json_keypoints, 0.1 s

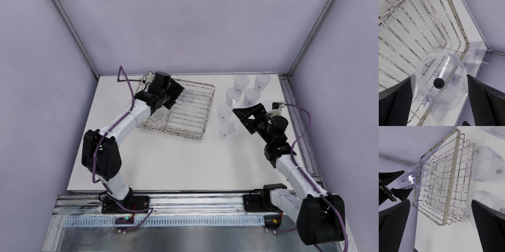R 326 -193 205, 90 39 -18, 3 -49 -87, 89. L 441 75 209, 76 -21 -62, 41 -59 70, 70. Camera -163 16 948, 51 1 -86, -1 -100 -2
{"right": {"points": [217.5, -239.6, 227.1, 324.1, -166.3, 252.5, 327.7, -219.7, 157.6]}, "left": {"points": [350.1, 100.3, 283.5, 459.2, 48.7, 240.5, 422.5, 101.1, 177.8]}}

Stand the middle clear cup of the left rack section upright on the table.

{"right": {"points": [237.3, -245.5, 253.0, 340.7, -179.4, 301.5, 341.9, -192.4, 192.5]}, "left": {"points": [338.1, 36.8, 303.0, 446.1, -26.5, 296.4, 431.1, -3.9, 229.4]}}
